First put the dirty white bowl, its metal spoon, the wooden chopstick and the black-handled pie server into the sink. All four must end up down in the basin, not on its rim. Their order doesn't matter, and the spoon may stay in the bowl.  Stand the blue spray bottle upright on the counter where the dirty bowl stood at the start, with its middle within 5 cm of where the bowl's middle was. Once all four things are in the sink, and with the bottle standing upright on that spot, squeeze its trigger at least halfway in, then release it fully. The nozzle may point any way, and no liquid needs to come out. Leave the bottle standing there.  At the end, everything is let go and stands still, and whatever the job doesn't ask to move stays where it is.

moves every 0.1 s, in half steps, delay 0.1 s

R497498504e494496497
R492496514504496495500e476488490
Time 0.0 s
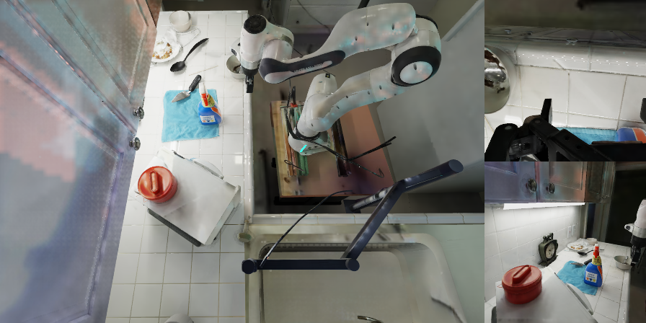C568 R505708429496598520505520402088e621619383

R481490528507490492500e451474481
R466486546512482484500e414460472
R446486564513476477500e374446466
R426496572510468472500e336438475
R404516575502460467500e303438494
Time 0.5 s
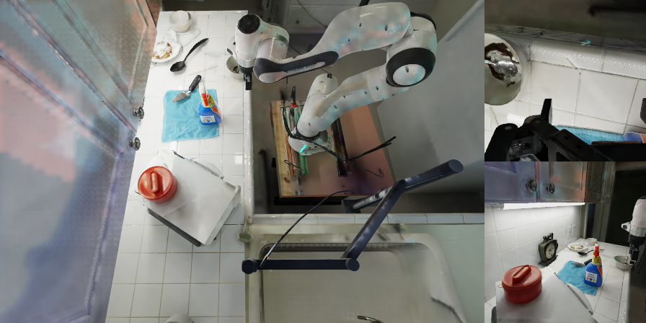C568 R502706434500597526515526405088e612615380

R384540572494454464500e280446522
R368564567485448465500e269460557
R354588559474442469500e272478595
R342604549462438475500e284500629
R335612540452438487500e309522659
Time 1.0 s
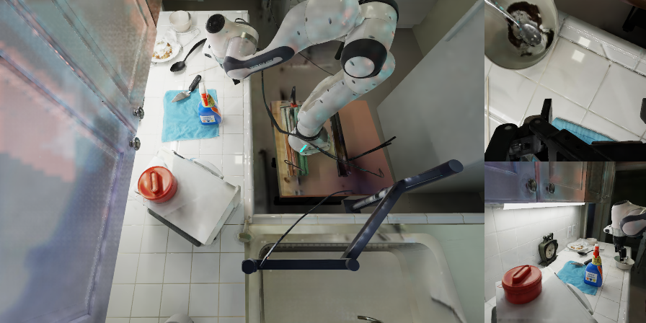C568 R484714445512596526549517414088e580608383

R331608533445440500500e339542681
R331596533440444512500e372560691
R331572533439446526500e409574697
R327544537438450541500e443584704
R334514547441460550500e475588696
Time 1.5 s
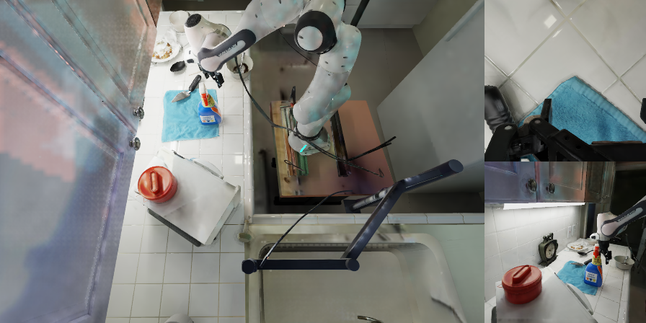C568 R460732450508600500577494436088e555613409

R356488553450470550500e496586673
R378472553459478550500e511580642
R403464544468484542500e515566608
R429466529477490533500e515548574
R453474514486494521500e508530544
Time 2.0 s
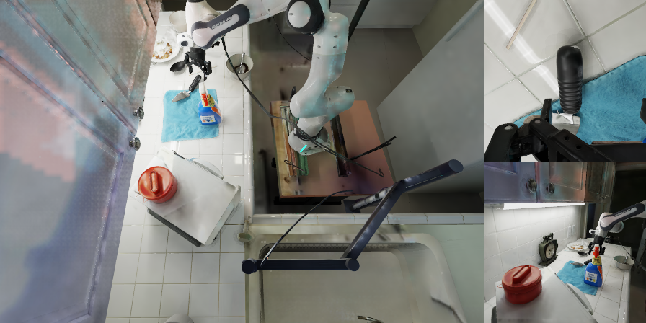C568 R439732460484595474587501451088e554625435

R470482503492496514500
R479486495495496507500
R486488496497498506500
R490488499
R492490502
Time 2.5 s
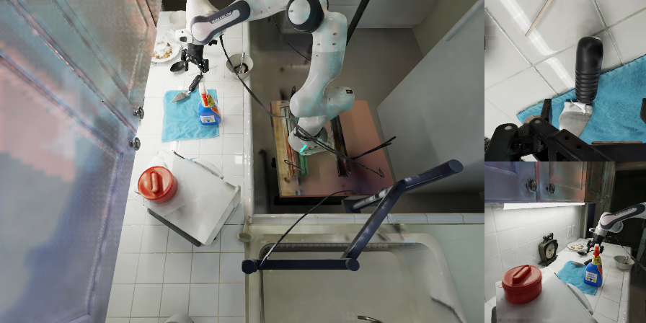C568 R435730461479593470588504452088e554629440

R495490503
R495490503
R495490503
R495490503
R495490503
R495492503
R495494503
R496496502
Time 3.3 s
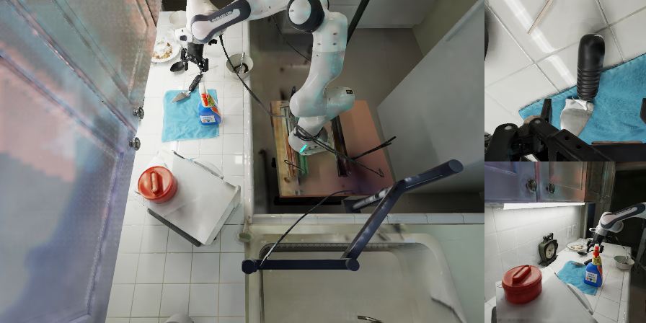C568 R435729461478593469588505452088e555629441

hold
Re512514523
Re524530544
Re534548563
R504508503e540562574
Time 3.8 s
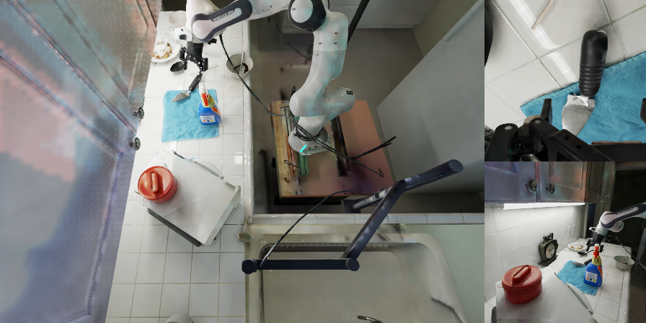C568 R434728461477592469588507453088e557630443

R503510501e540572578
R502510499e536580578
R500508500e531586574
R498508501e528592572
R496506502e523596567
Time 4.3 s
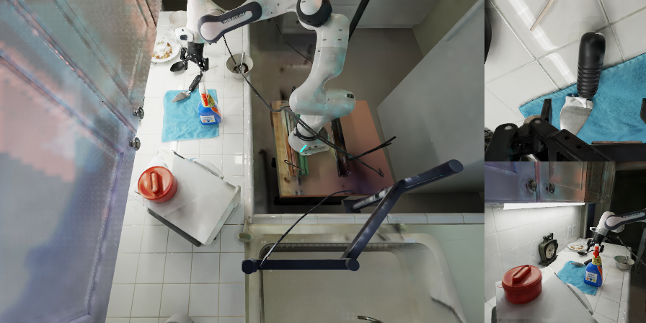C568 R435728461477593470588507454088e564641455

R496506502e518600563
R496508500e515604556
R496508500e510608552
R496510500e505612547
R494510501e501614540
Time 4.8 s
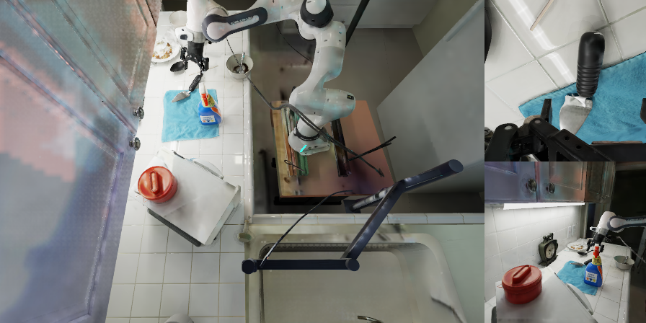C568 R435728461477592469589507454088e568656464

R494512501e497616536
R496512500
R496512500
R496514500
R499512503503504494500
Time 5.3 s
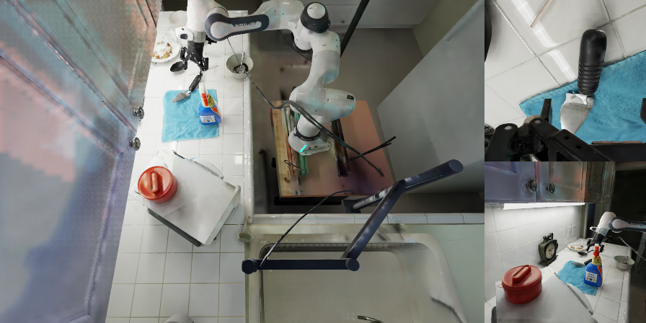C568 R435728461476591467588507454088e570671469

R502510504505504493500
R500508504508504493500
R500508504508504493500
R500510504508502493500
R502512504508502493500
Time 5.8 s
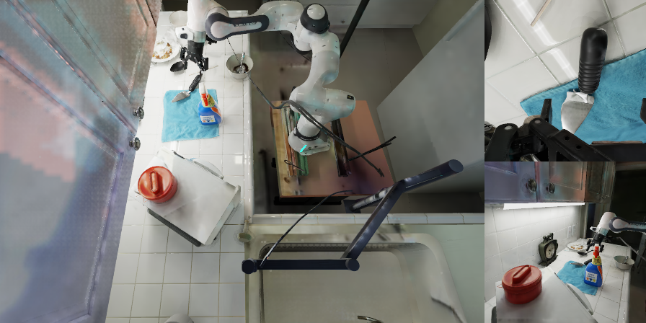C568 R434728461475591466588507453088e570672470

R502514504507502492500
R502514504505502493500
R500512504506502494500
R500512504506504494500
R500512504506504494500
R498524501510502490488
R495538498512502484488
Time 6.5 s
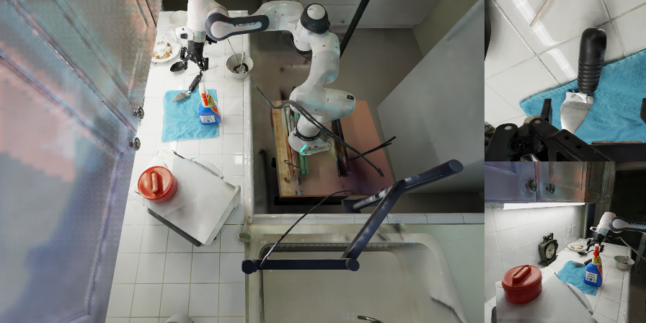C568 R435728461476591466588506454087e569672470

R492556493515502481478
R486572492518502479488
R485576494516502480489
R487574498515504482500
R492562502515504485500
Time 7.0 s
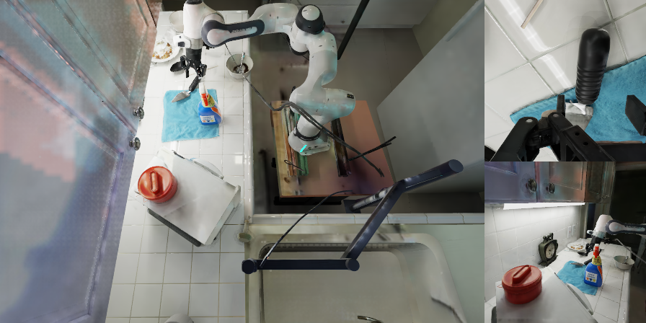C568 R433735457482594469589502455064e565673469

R495552507514504488500
R495544507511504492500
R495540507510504492500
R493532508511504494500
R493526508509504495500
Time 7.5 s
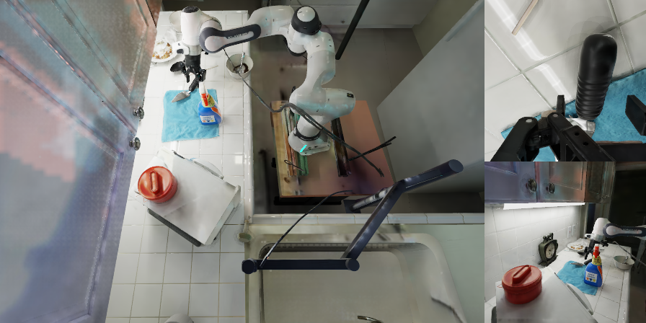C568 R433742456486595471589500455065e562674469

R491522509509504495460
R491520509509506495460
R493520508509504495460
R492520507509504495460
R492520507509504495460
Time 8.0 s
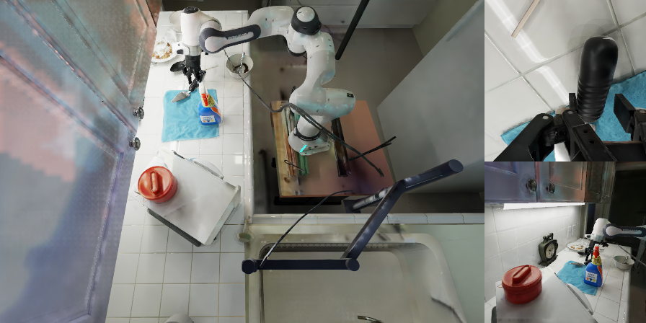C568 R433742456486595471589499455038e562674469

R492522507509504495467
R492522507509504495470
R493520508509504495470
R495508507509504495470
R495496507509504495490
R498472508509504495490
R500448509509506495490
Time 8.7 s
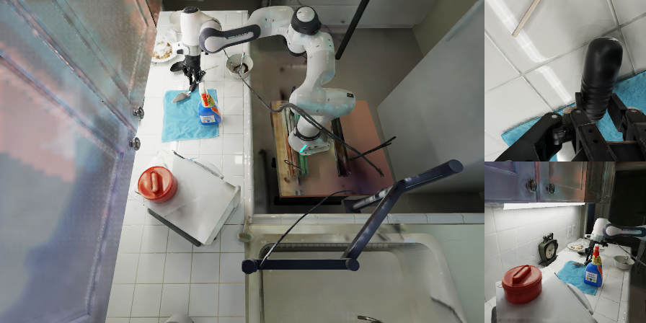C568 R433742456486595471589500455030e562674469

R510428510509506495490
R521420509510506492490
R529428511509506491490
R534438511509506491490
R526470506509504491490
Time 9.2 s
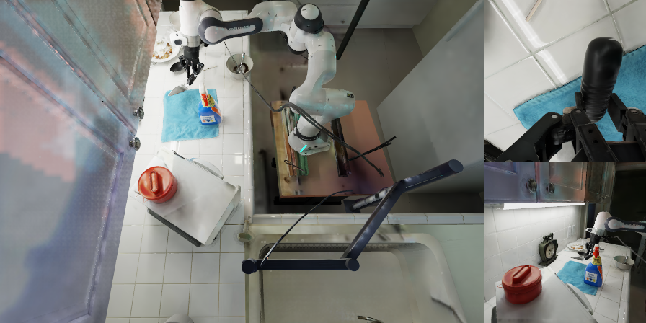C568 R433729457483594472589502454030e563671468

R517498498509502491490
R513514495508500489490
R512516493508500489490
R510514497509502491490
R509512500507502492490
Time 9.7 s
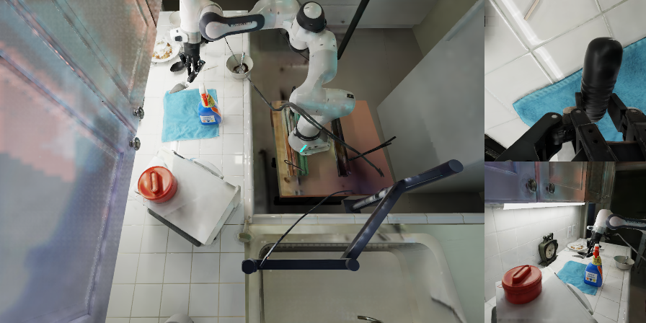C568 R434726457484595472589502454030e564669468

R507512501507502492490
R508512502507502492490
R508512502507502492490
R508512502507502492490
R508512502507502492490
R508512502507502492490
R506510503507502492490
R505506502508502493490
R504500503506502494490
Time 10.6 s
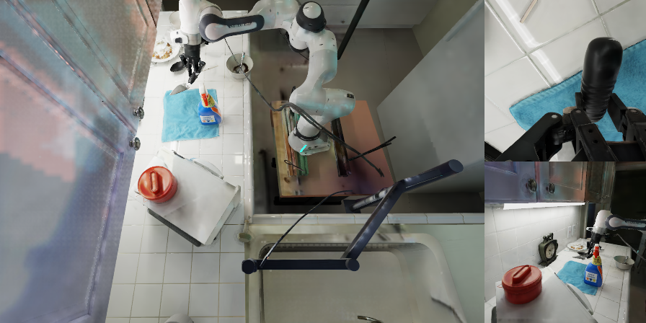C568 R435727457486595473589500455030e564669468

R502496504505502497490
R502498504
hold
hold
hold
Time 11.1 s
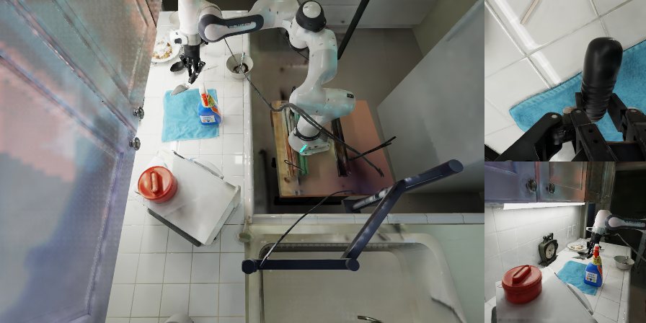C568 R435727457487596475589500454030e563667467

hold
hold
hold
hold
hold
hold
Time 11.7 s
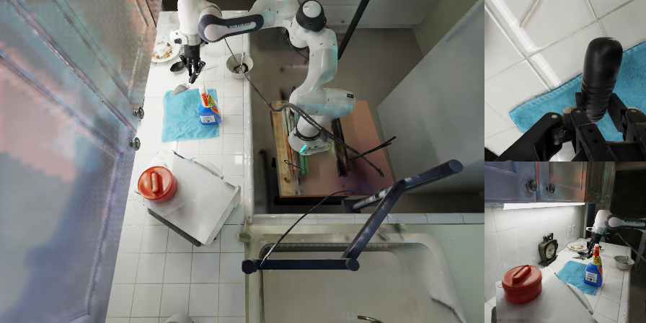C568 R436727457488596476589500454030e563666467

hold
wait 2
R523494505498500496490
R548488513496500493490
R582482521495500487490
R608476527496498484490
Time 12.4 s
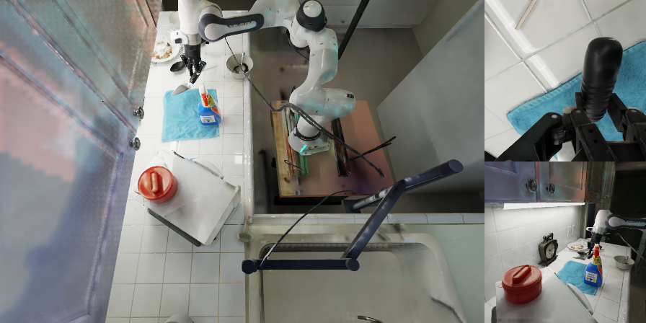C568 R438727458489596475588497453030e565665467

R636470528494494481490
R655466525495492478490
R678468517493488474490
R691468508492486473490
R702476486491482471490
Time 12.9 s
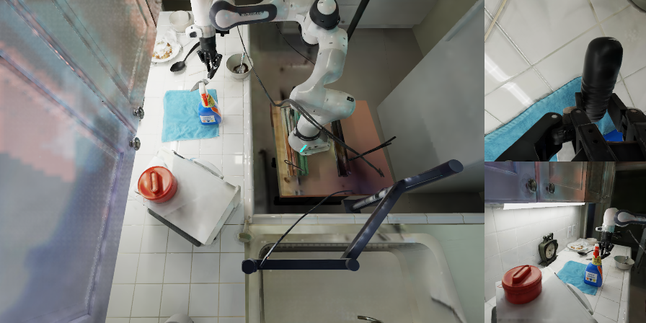C568 R463724463505595470587481454030e578662467

R707484467491478471490
R699498435489474472490
R687510409490472474490
R662522380490470478490
R640530360490470482490
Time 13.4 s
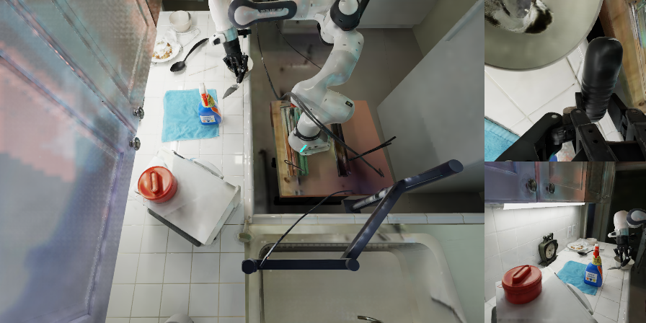C568 R499725453528589464584459465030e596659464

R616536341491470487490
R599538330490472490490
R579540323491472496490
R561542316488476500490
R551542310487478505490
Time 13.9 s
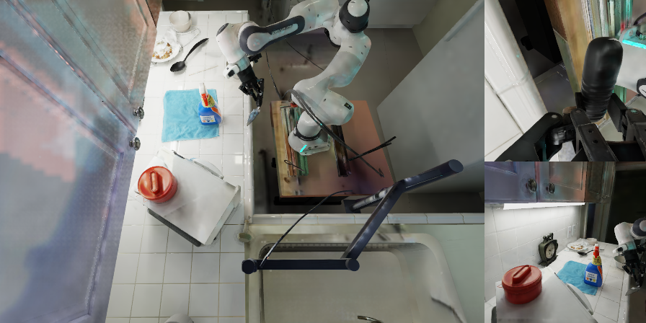C568 R521734423547581464581445483030e603660462

R547542306485480506490
R539536301485480506490
R535530296486480508490
R529522295486482508490
R528516296485484510490
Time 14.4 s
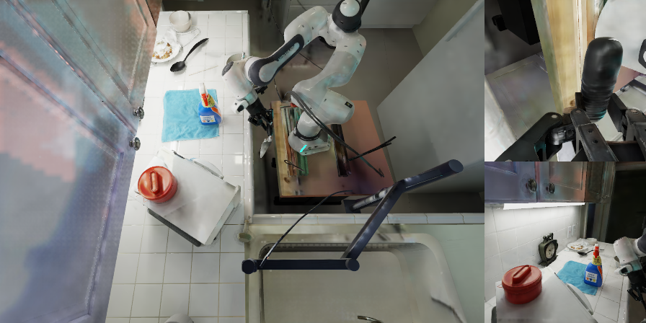C568 R533743387555576465580440496030e597663465

R527508299486486512490
R524502302486486512490
R523496312487488514490e343560513
R520492319486490517490e335562499
R516484334485494515490
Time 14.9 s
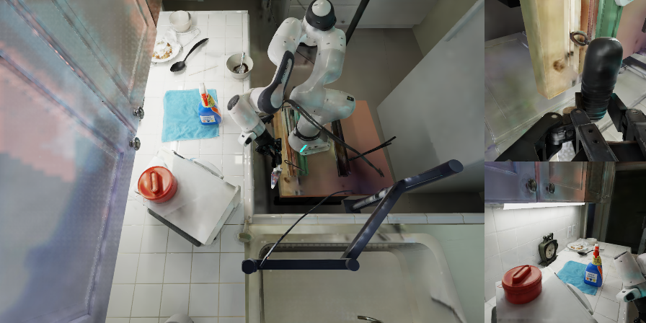C568 R542747351558574464580440504030e572666468

R515476344484496516490
R514470354483498514490
R513466361483500514490
R515460364483502514490
R514458367481502515490e389550451
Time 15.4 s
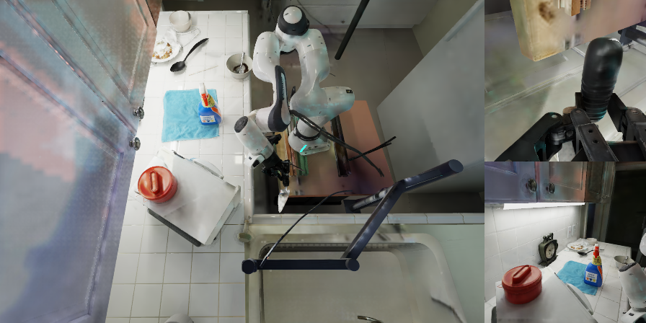C568 R548746325556574462581441505030e545668461

R513454370480502513490e391548443
R514452367479504511490
R512446364480506509490
R513444361480506509490
R514444358480508509490
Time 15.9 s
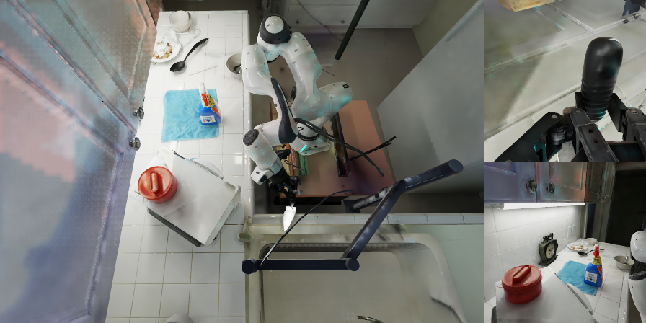C568 R553742305552573456582444503030e526669449

R512444355480510509490
R510448356481510508490e412502380
R506452356484512509490e421492372
R498456355485514506490
R495458353487514505490
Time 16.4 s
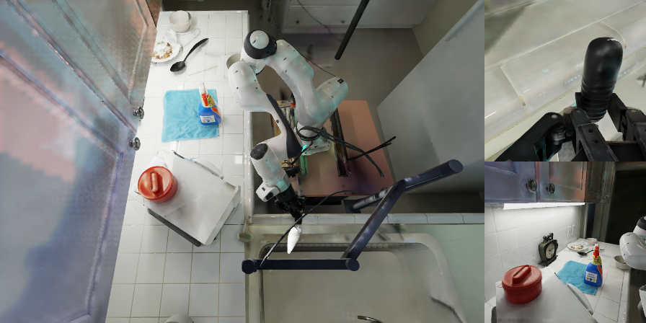C568 R557736282548571448582443499030e510668429

R487464350489516504490
R479468349489516504490
R473478351491516505490
R470488353493516504490
R468500358495514507490
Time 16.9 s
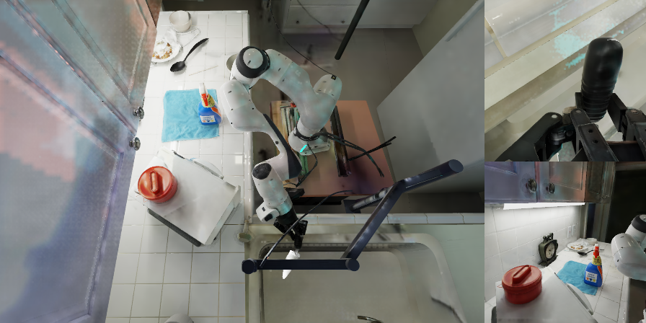C568 R554736259543569442580441489030e502665405

R468508362499512510490
R471522368501510515490
R471530372505508518490
R477546378509504525490
R478558384515500531490
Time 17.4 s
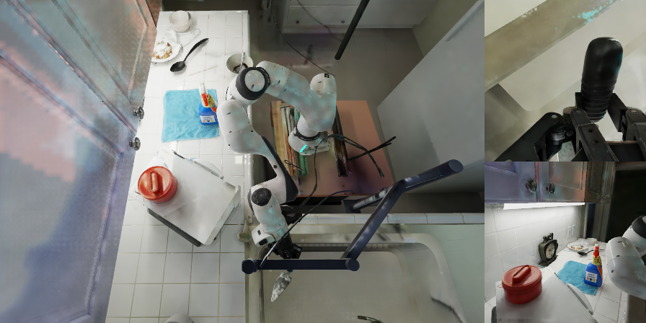C568 R546743238535574443581445480030e501663382

R485570397520494537490
R491576405522492540490
R497578415522488540490
R502584424524486539490
R508590434526484538490
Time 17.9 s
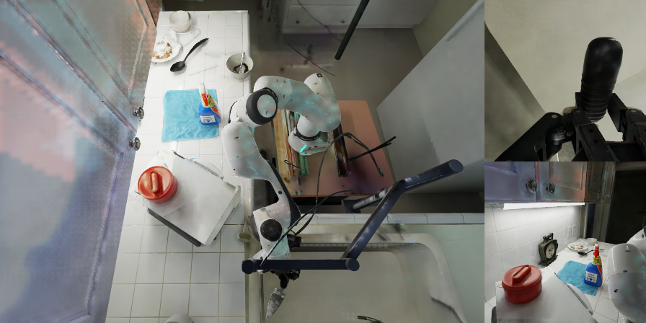C568 R542758223521586454591465476030e507663359

R510598440527482538490
R514606447526480536490
R517614452528478535490
R521618459525478530490
R524624464525478525490
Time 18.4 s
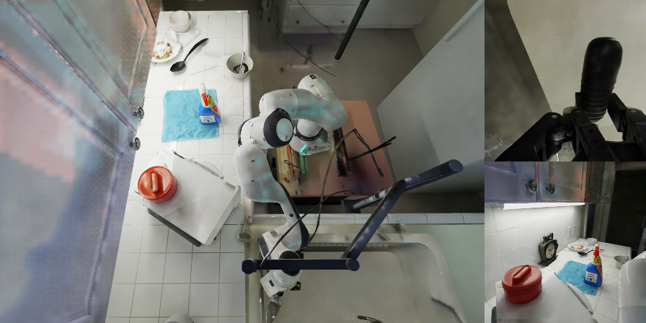C568 R540772214503596471597490480030e517666341

R526622472521482518490
R526618481519484515490
R526608488516486509490
R525600496513488507490
R525590500511490503490
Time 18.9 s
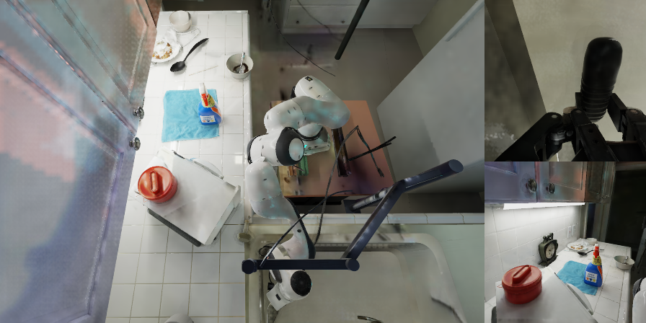C568 R540785209494598480599503485030e525673330

R526582506510490501490
R528560505506494499490
R529542503505496497490
R530536504505496497490
R531536506505496497490
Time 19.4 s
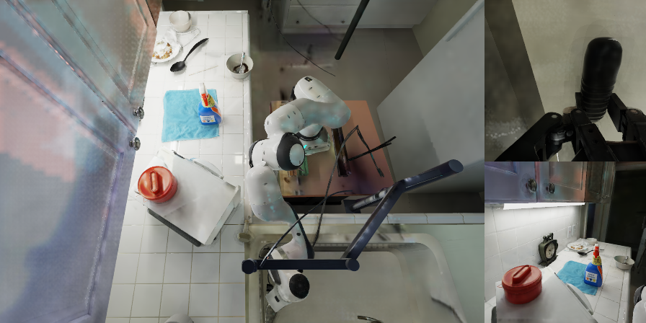C568 R539789207493598481599504486030e527677328

R532538508505496497490
R534540511505496497490
R535542510506496499490
R535542510506494499490
R535542510506494499490
R534542511506496499490
R534542511506496499490
R535542510506494499490
R535542510506494499490
R534542511506494499490
R534542511506494499490
R500500500500500500490
hold
R504504503
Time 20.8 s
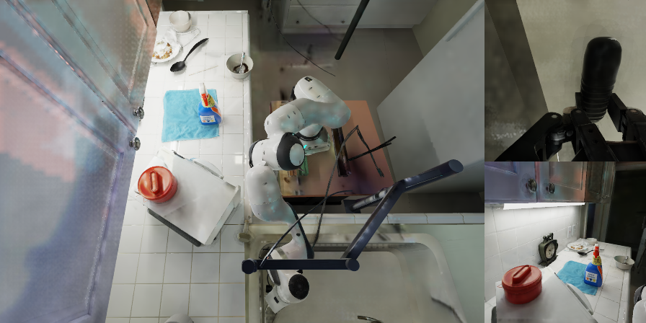C568 R538787206493598480599504485030e526677328

R509514509
R510520510
R510520510
R510520510
R510520510
R510520510
R512520509
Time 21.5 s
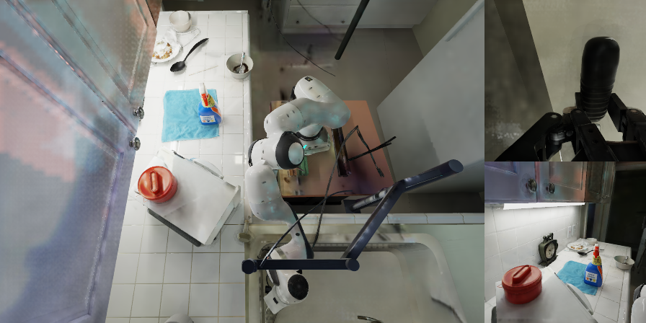C568 R537786206493598479599504485030e526677328

R514520508
R514518508
R515514506
R514508501
R513504500
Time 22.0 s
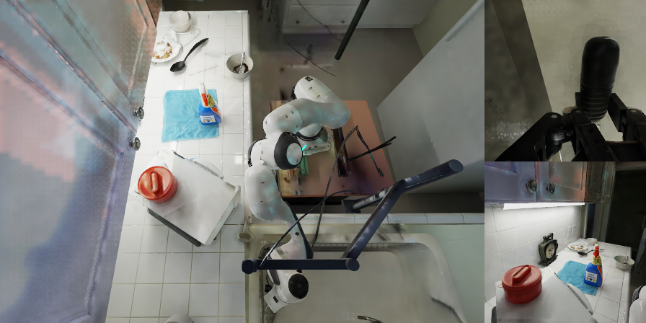C568 R537788207492598480599505485030e525679328

R512504500
R512504500
R525516500503496496490
R538530502504494498490
R545536503505494497490
R547538502505494497490
R535526497504494498490
R522516495
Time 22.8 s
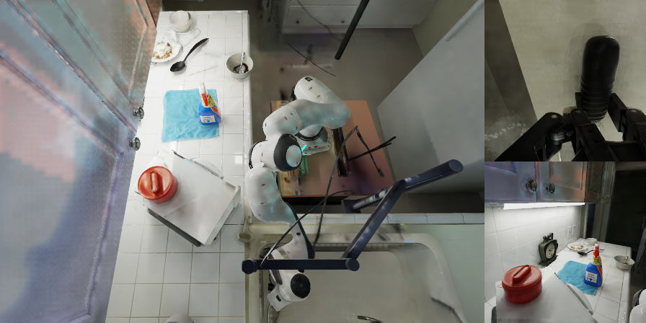C568 R542792208494598482599504487030e526681328

R515512494
R511512496
R511512496
R511512496
R511512496
R511512496
R511512496
R510510497
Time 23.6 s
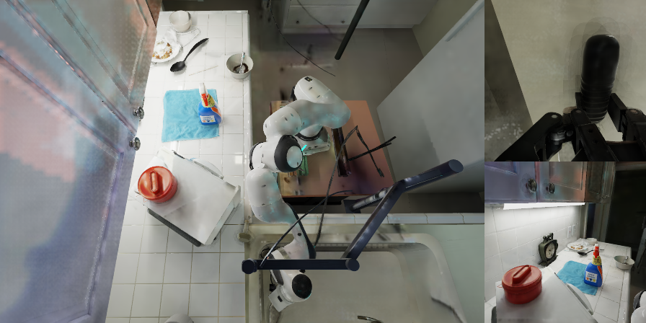C568 R543792207494598482599503487030e526681327

R506508499
R501506502
R497504504
R496502505
R496502505
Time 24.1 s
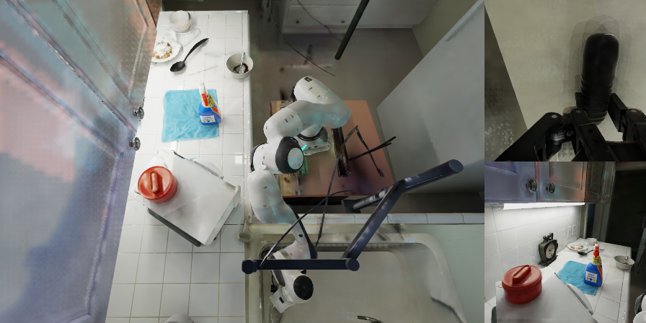C568 R544793207494598482599504489030e527682326

R496502505
R496502505
R497502504
R497502504
R497502504
R497502504
R497502504500502500520
R497502504500502500520
R497502504500502500520
R500496500500500500513
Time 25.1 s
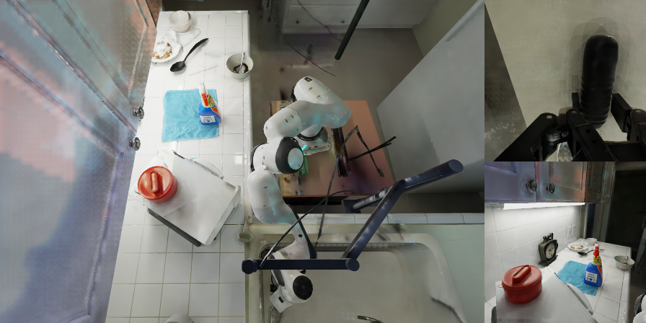C568 R544794207494598483599504489042e527682326

R505470497496502497500
R505448497
R502422504491506496500
R498398513489508492500
R493382529484514488500
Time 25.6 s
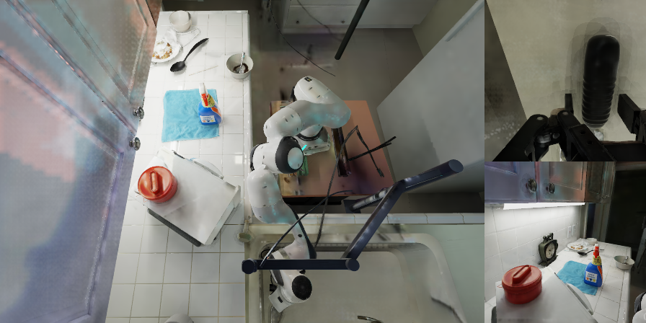C568 R543792207495598482599503487050e526681328

R489376542480520484500
R488378554476522481500
R492382564474524478500
R497388570474524473500
R501392572473524471500
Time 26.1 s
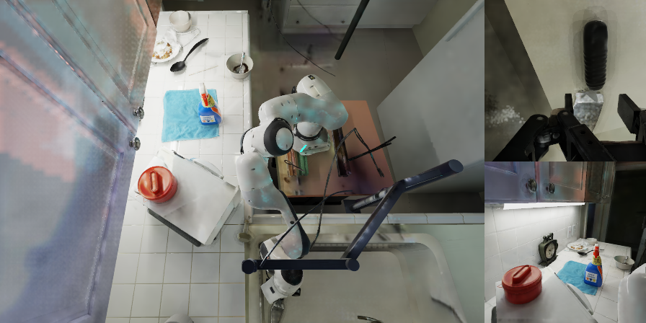C568 R539774210503595470596489475050e517671339

R508394573474522469500
R512394573476520468500
R525394575475514466500
R533392578475510463500
R549392585475504463500
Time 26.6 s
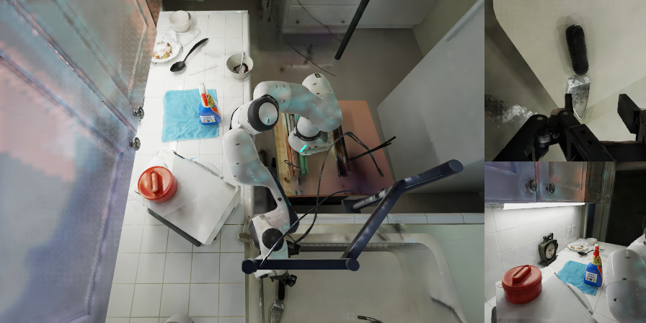C568 R538760221518587454588465467050e507666358

R560392590475498463500
R572398599477490467500e465514640
R580404605478484469500e470530642
R577412608481484474500
R569420610484484479500
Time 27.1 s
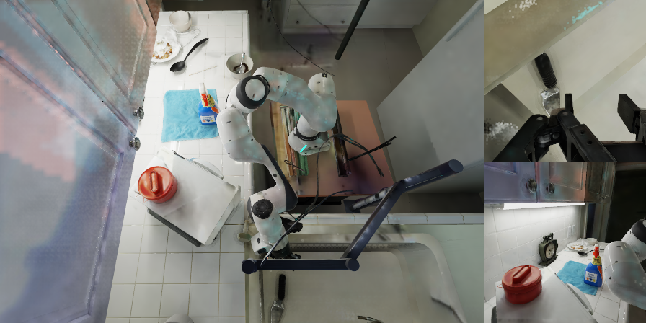C568 R546748237535577448579445472050e501666380

R557426613490486485500
R546432618494486489500
R534438621499488494500
R527442624503490496500
R519448626504492500500
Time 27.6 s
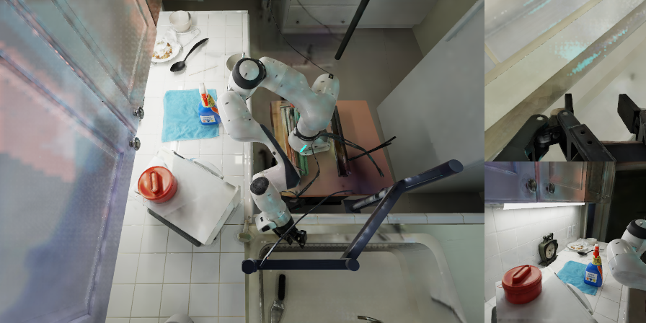C568 R555742258547573450574437478050e500669401

R513452628505492502500
R506456631506494503500
R499458632509494504500
R494460635510496506500
R488464636510498506500
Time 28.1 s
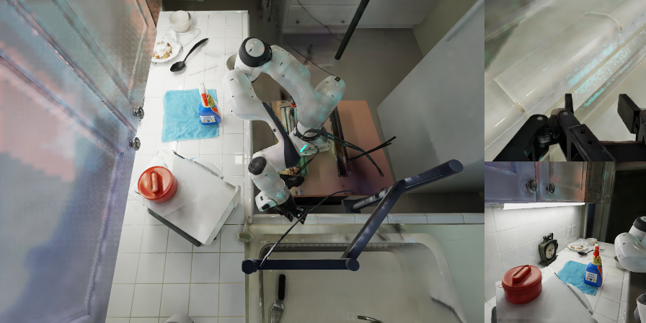C568 R556738281551576459573437475050e507668423

R482468635510498506500
R480472634510500506500
R473474635511500508500
R468476638511500508500
R461478649512502509500
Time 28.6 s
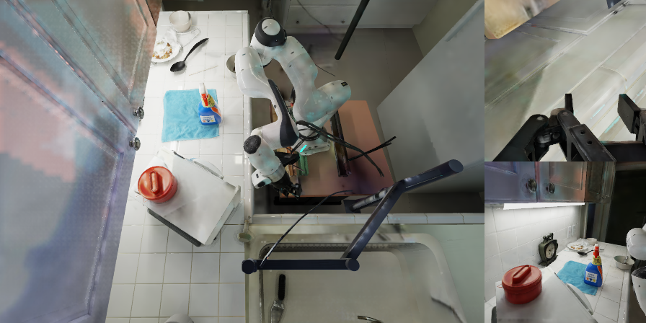C568 R553736306552579469573440468050e523668446

R452480658514502508500
R443484668515504510500
R438486675515506510500
R434486680516508512500
R432488681516510512500
